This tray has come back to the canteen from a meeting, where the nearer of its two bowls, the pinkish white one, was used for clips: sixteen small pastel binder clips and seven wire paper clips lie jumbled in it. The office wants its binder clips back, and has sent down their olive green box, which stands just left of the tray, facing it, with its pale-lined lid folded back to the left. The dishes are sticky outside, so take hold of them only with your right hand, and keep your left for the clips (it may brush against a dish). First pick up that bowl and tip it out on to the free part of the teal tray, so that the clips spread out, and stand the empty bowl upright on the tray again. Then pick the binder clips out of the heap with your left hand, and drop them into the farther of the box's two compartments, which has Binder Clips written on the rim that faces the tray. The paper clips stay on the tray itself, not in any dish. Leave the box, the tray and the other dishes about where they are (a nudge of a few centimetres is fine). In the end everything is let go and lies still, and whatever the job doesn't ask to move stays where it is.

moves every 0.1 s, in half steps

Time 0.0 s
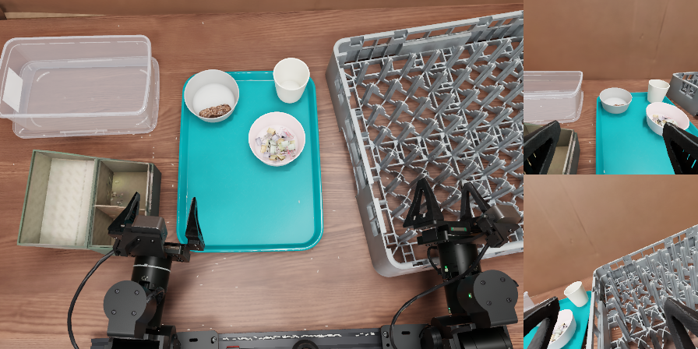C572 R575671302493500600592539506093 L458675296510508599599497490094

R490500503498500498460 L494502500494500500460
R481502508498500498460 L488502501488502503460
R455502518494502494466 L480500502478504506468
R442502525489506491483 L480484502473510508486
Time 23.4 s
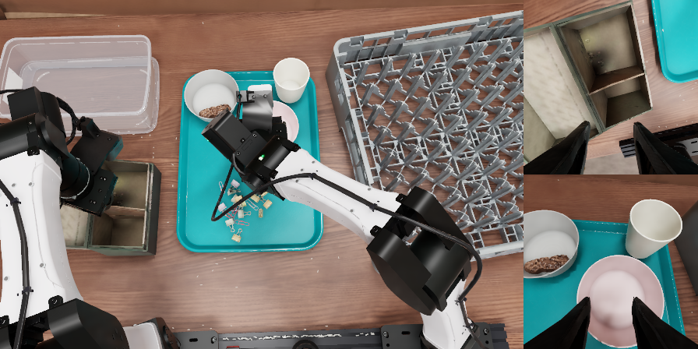C572 R500696341502569572600492505038 L428681297499600499595500470041

R549428482510478505500 L510504499
R554436478510476505500 L522506500
R566442469508472503500 L530508498
R548446476508474503500 L526510494
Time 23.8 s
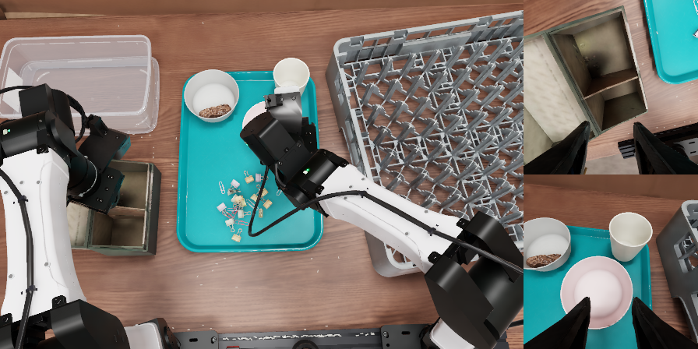C572 R511689338493566575599495513038 L431681298500600498595500468041

R546450474510472505500 L542518493498492498500
R550458468510470505500 L560522493500490500500
R563460461510466505500 L576524492500490500500
R546460470508470505500 L559516491502488500500
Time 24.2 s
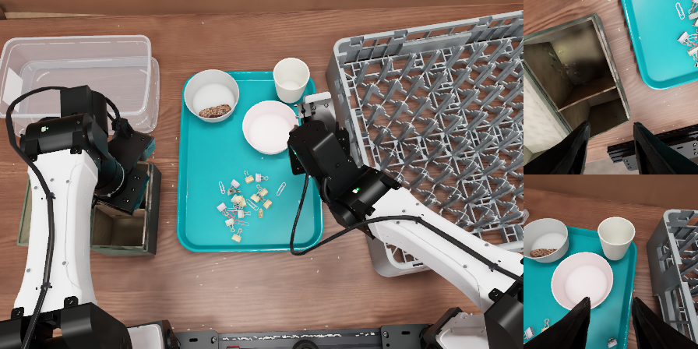C572 R521684333482561577597498524038 L441685298500600497595499467041

R544464468510468505500 L557516491502486500500
R545472462510466505500 L564520493502484500500
R559476455510464505500 L578524492502486500500
R539472465510468505500 L559520491502486500500
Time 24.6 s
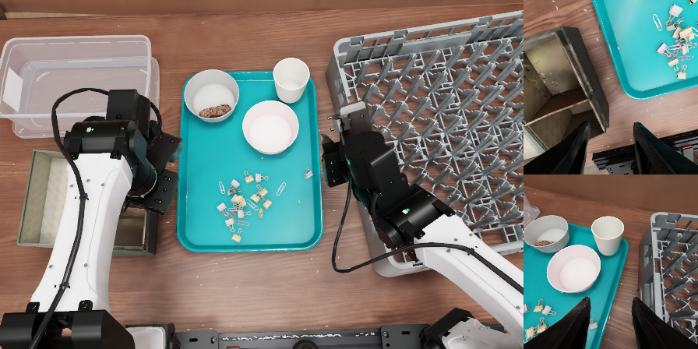C572 R533681328472558577594500534038 L452688298500600497595499469041

R535474463513464507500 L557520489502484500500
R539480457513462507500 L563522491502482500500
R552482450513460507500 L573528490500484500500
R531476459513464507500 L555524490500484502500
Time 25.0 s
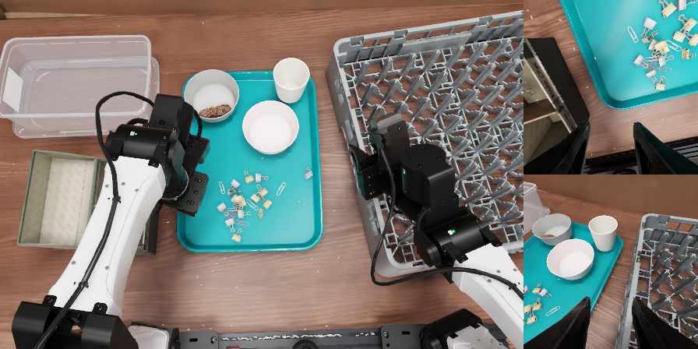C572 R544679323462553576590502543038 L464691299500600499596500472041

R527478456513462507500 L553530490498484502500
R534486451512462505500 L559536491496484502500
R546488446512462505500 L567542491494484502500
R526484452512462505500 L551538488494484502500
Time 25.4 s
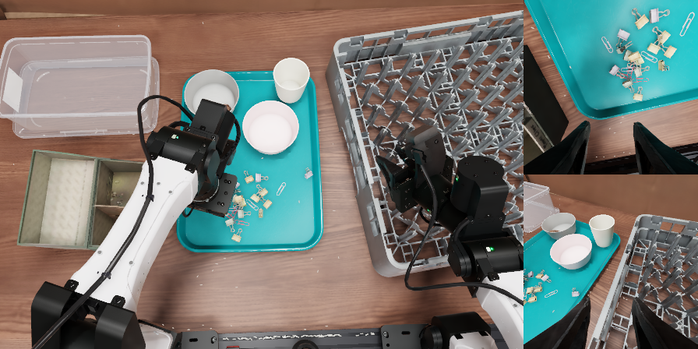C572 R555678317454549574586503551038 L475694299500600500597500474041

R514482455512462505500 L541532489496484502500
R509482459512464505500 L535530491496486502500
R511482463512470505500 L533530491496490502500
R505482467514472505500 L527528492496490502500
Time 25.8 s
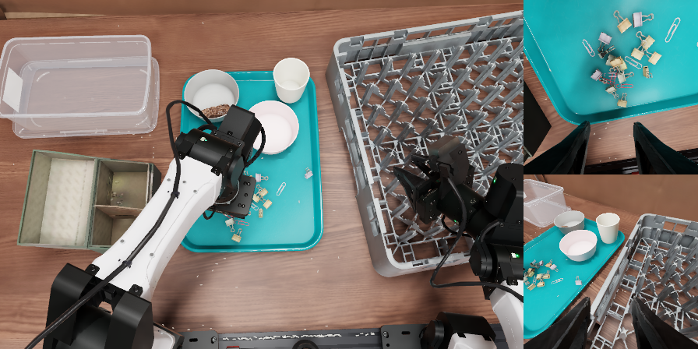C572 R561677313446547570581505559038 L483697299500600499597500478041

R502482472514474503500 L521522492498492502500
R500484476512478503500 L518518495498492502500
R498484478510480503500 L514518495498494502500
R499482482510482503500 L514516497498494502500
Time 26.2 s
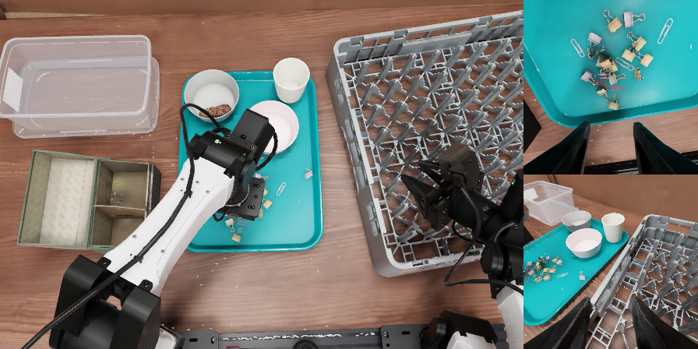C572 R563678310442545568577505563038 L486699298500600498598500479041

R501480484512484501500 L514514497498494502500
R503478488512486501500 L514514499
R501476492512486501500 L510510503
R496474496512488501500 L506506504
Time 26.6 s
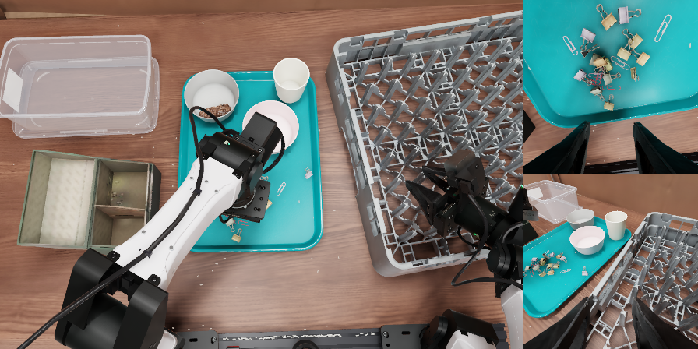C572 R565678308440544566576506565038 L488701297499600497598500480041

R494472500512488501500 L504504506
R494472502512490501500 L504502506
R494472502512492501500 L502502506
R494472502510494501500 L502502506
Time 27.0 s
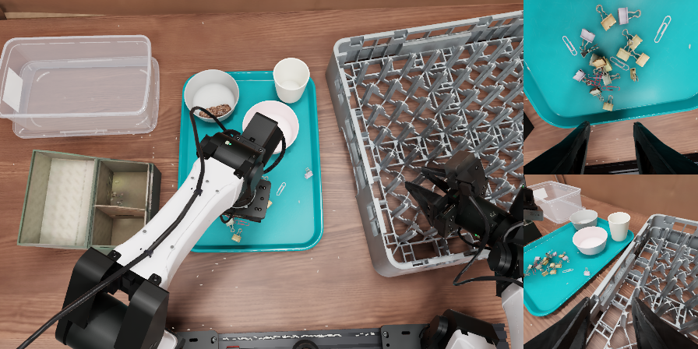C572 R564678307438543565574505567038 L488701297499600497598500481041

R496474504510494499500 L502502504
R498478504508496499500
R498488502
hold
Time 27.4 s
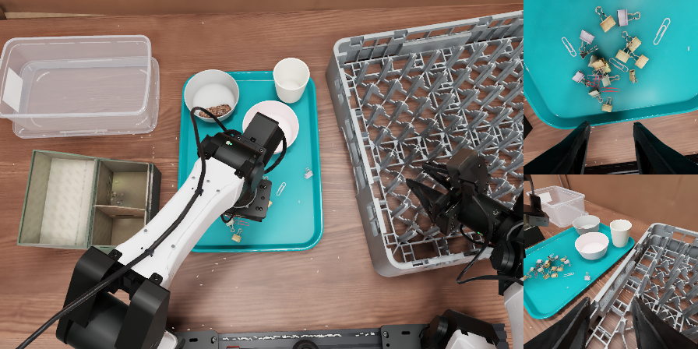C572 R564675308436540565572503569038 L488701298499600497598500482041

hold
hold
L495510488500502500492
L492518475500504500492
L482538451498510502500
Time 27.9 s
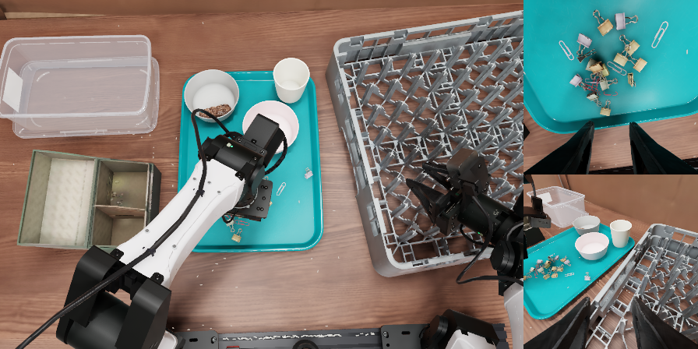C572 R564675308436540565572503569038 L489704297500600498598500481034

L472550432498514502500
L473546436500516502500
L473540444500518502500
L477540458500516502500
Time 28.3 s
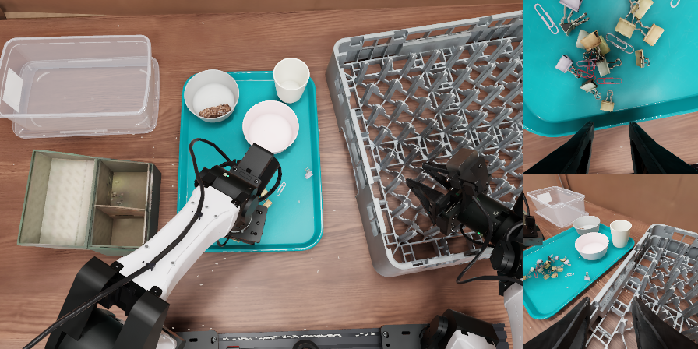C572 R564675308436540566572502569038 L486712289500600498597499476034

L479542466500516502500
L484528475498512502500
L486526479498510502500
L489528485498508502500
